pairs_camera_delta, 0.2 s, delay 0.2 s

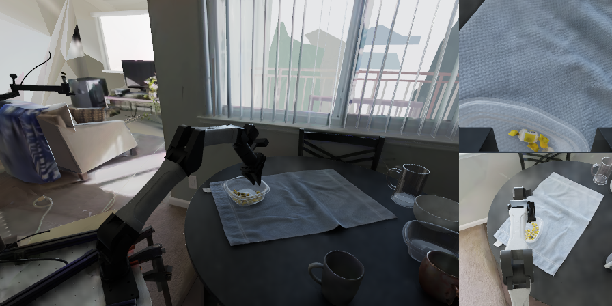R 111 125 995, 52 69 50, 69 1 -73, 26. Camera 587, 0 -92 -40

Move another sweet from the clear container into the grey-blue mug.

position x=-2 y=+33 z=+8 rotation rx=-1.9 ry=-0.1 rz=+3.1 grip=-1
